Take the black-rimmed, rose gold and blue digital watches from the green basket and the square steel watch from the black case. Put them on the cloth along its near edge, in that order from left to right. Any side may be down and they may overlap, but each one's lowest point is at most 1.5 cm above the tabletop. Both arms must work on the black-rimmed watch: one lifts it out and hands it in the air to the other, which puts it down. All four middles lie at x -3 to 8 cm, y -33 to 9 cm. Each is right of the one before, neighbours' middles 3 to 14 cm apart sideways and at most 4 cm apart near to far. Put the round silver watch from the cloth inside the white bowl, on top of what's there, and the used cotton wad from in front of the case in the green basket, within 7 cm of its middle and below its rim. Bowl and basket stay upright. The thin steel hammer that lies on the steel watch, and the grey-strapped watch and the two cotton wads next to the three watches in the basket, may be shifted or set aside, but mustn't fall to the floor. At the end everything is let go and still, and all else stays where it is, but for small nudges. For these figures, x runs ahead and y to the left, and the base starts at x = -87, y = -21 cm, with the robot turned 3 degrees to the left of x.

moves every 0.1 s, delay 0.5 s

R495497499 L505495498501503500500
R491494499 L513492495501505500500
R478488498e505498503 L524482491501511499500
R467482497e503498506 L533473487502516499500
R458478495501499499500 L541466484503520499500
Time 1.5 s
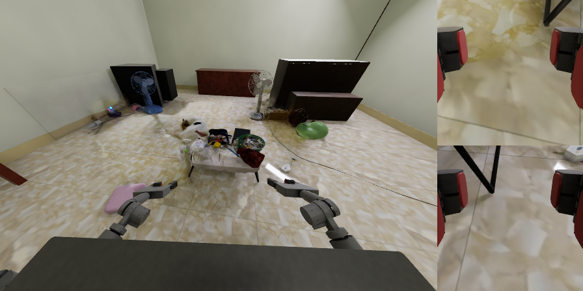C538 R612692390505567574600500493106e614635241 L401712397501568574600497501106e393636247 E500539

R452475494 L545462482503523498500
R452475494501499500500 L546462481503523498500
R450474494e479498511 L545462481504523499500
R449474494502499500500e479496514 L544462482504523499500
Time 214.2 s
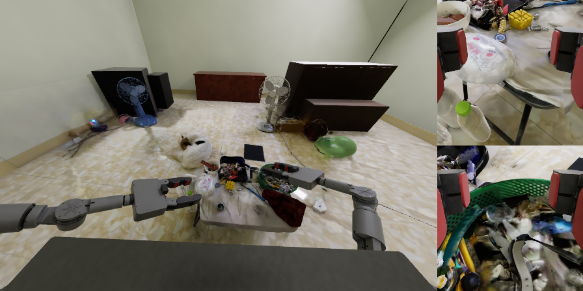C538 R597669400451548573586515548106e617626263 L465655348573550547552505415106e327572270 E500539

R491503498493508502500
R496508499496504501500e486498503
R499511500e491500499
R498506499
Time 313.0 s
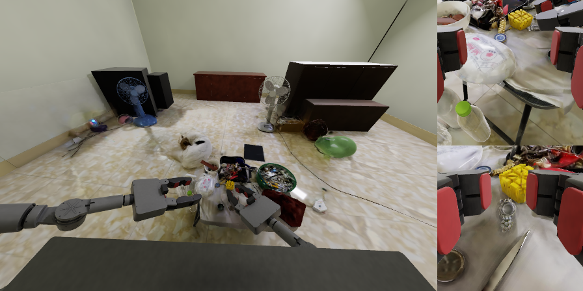C538 R525681362452540578585501552049e582629207 L465655348573550547552505415106e327572270 E500539

R501504500500501500483
R500503500500500500510
R500502500500500500491
R500501499500500500484
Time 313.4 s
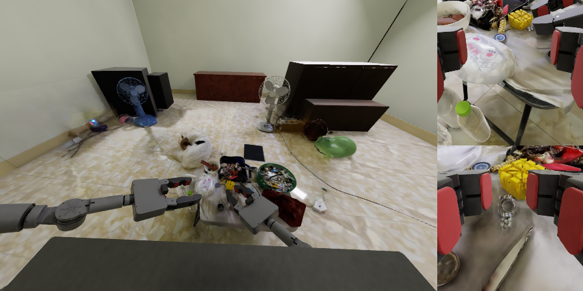C538 R524684363452539578585501552053e584630209 L465655348573550547552505415106e327572270 E500539

R500500500500500500496
R500502499
R500502499
hold
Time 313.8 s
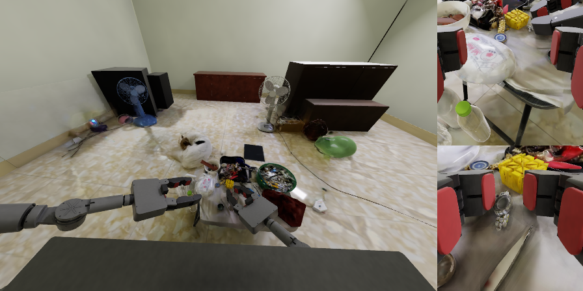C538 R524685364452539579586501552026e585630209 L465655348573550547552505415106e327572270 E500539

R500500500500500500496
hold
R500498500
R500494500
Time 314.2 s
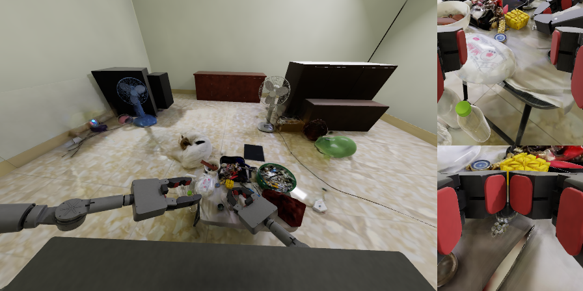C538 R523686364452539579585501552005e585631209 L465655348573550547552505415106e327572270 E500539

R501491499
R502488499
R501485498
R501484497
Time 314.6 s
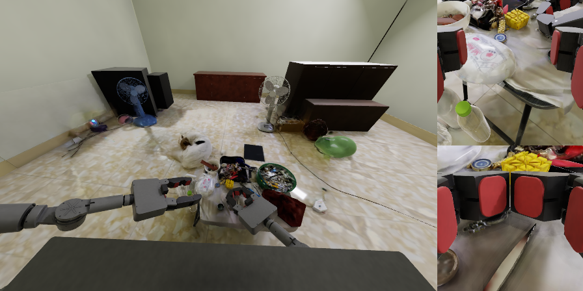C538 R523686363451539578585501552001e585630209 L465655348573550547552505415106e327572270 E500539

R500491498
R499498499
R500499500
hold
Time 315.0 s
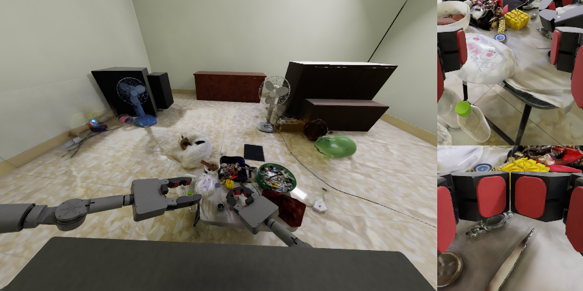C538 R523682363451539578585501552001e584630208 L465655348573550547552505415106e327572270 E500539

R499493500500500500540
R499487500500500500540
R495488497495505502540
R490490495490509505540
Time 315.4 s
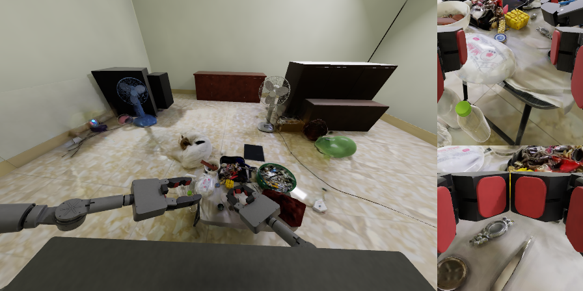C538 R524679362451539578585501552001e582629207 L465655348573550547552505415106e327572270 E500539

R487494492486512507540e449474493
R482494490483515508533e448469494
R482494490483516508536
R482494490483515508510
R486495491485513507500e503510517
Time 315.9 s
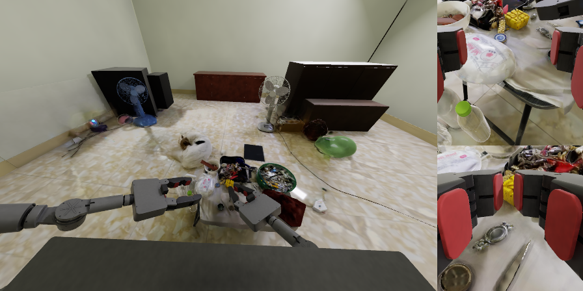C538 R523675362455542579588505547055e575626206 L465655348573550547552505415106e327572270 E500539

R490494494487512506500e505514523
R493497496491508503500
R496497499495505501500
R498503499498502501500e509509509
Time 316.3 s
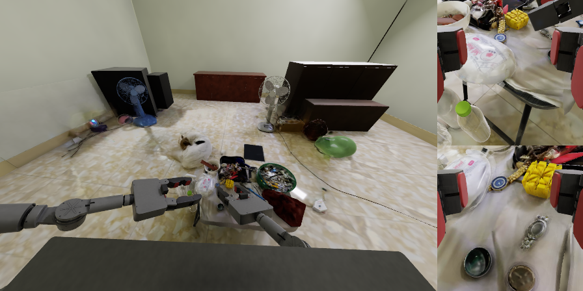C538 R511677357464555575593528524106e555622205 L462660347572550547552505415106e324577269 E500539

R500508500e517512506
R501511500
R501511501
R500510500e518511507
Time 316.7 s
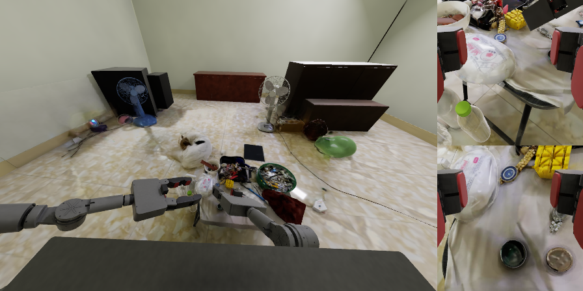C538 R507675355470564570593537506106e556625212 L462660347572550547552505415106e324577269 E500539

R500510500e522514510
R501509501
R501508500
R500503500e511505505
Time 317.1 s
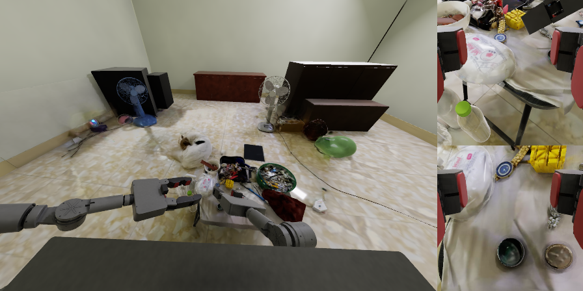C538 R507678355471565570592538504106e560629214 L462660347572550547552505415106e324577269 E500539

Re509505506
hold
R501500500500498500500
R501500498500496500500e522510513
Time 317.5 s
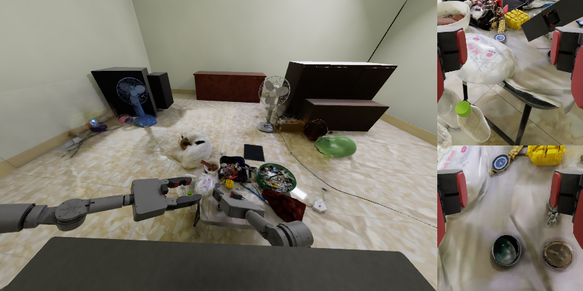C538 R507682355470565570592538504106e566632216 L462660347572550547552505415106e324577269 E500539

R501500498500494500500e527512517
R501500497500491500500
R502500496500489500500
R501500495500487500500
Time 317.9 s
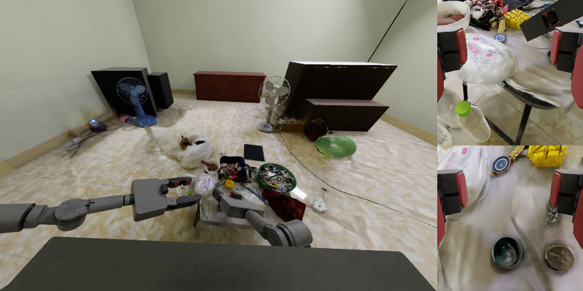C538 R506682355470564570592538505106e570634218 L462660347572550547552505415106e324577269 E500539

R502500495500485500500
R504500494499483500500
R504500493499482500500
R505500493500482500500e531499527
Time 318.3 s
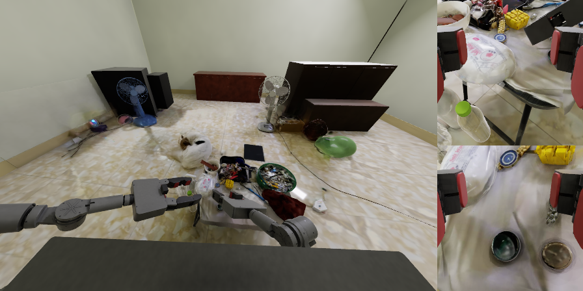C538 R506682353462564567591538515106e579638224 L462660347572550547552505415106e324577269 E500539

R505500493500481500500e526497527
R504498494500481500500
R506499494499482500500
R506498495500482501500
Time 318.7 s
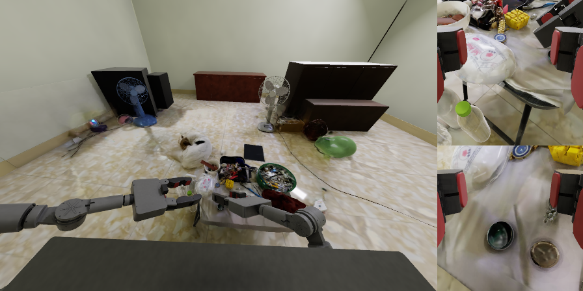C538 R506682351448564556585538536106e594640233 L462660347572550547552505415106e324577269 E500539

R507498495500482501500
R506496497500483500500
R507498496499484500500
R506496498500487500500
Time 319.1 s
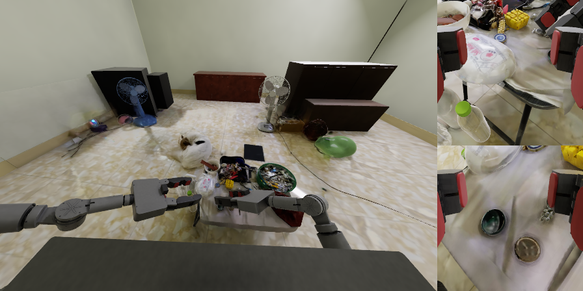C538 R511678350435564541573538557106e607634246 L465655348573550547552505415106e327572270 E500539

R505496499501489500500e497489524
R504497499500491500500e496490520
R503497499500492500500
R503497500501495500500
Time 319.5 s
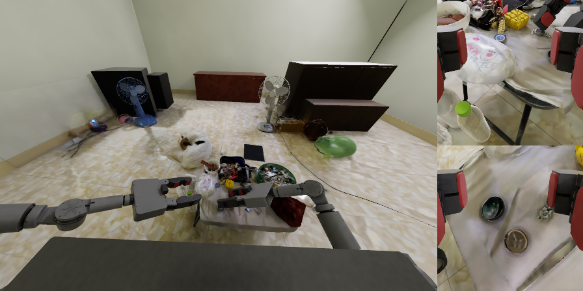C538 R513678348427564523556538573106e613630259 L465655348573550547552505415106e327572270 E500539

R503498500500497500500
R503498500
R502497501
R502492500
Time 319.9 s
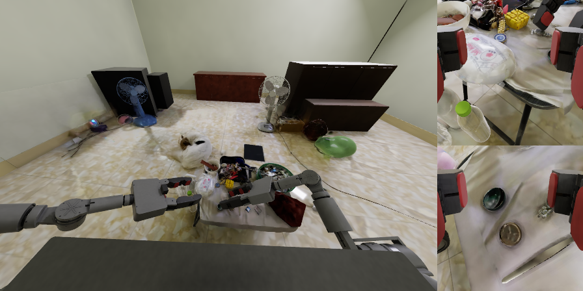C538 R515678347424564512545538581106e613626269 L465655348573550547552505415106e327572270 E500539

R502486500
R503486502504503500500
R505486505507506501500
R509494506511512502500
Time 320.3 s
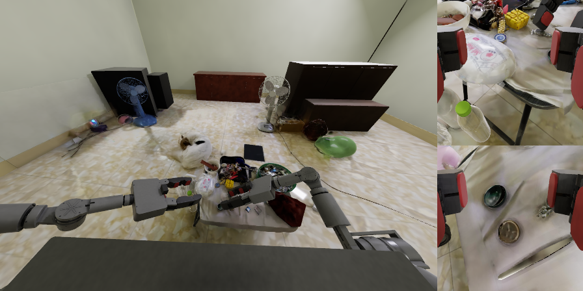C538 R515678347424564509541538583106e613624272 L465655348573550547552505415106e327572270 E500539

R510501508515516502500
R512506508516517501500
R512506509516517501500
R511507508516517502500e484505415
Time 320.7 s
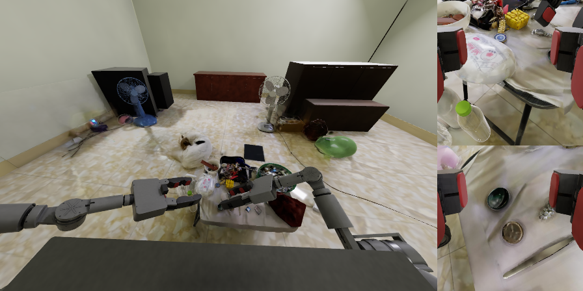C538 R516675346425564513544535583106e614626267 L465655348573550547552505415106e327572270 E500539

R511507508516517502500e477497419
R509506506514515502500
R508505505512513501500
R505502504508509501500
